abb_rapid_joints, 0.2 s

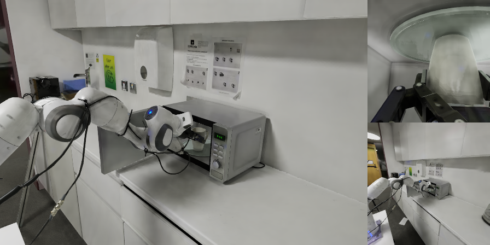R joints -2 49 1 -77 -16 182 15, 921 15 108, 83 1 -55, -1 100 0, 67. Camera 89 -783 571, 64 70 -31, 74 -67 2
MoveAbsJ [-1.8,49.3,1.4,-76.6,-16.1,182.4,15.3], vmax, fine, tool0;
g_MoveTo 67.1;

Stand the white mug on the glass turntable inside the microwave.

MoveAbsJ [-1.4,49.0,0.8,-77.3,-16.0,182.6,15.7], vmax, fine, tool0;
g_MoveTo 33.4;
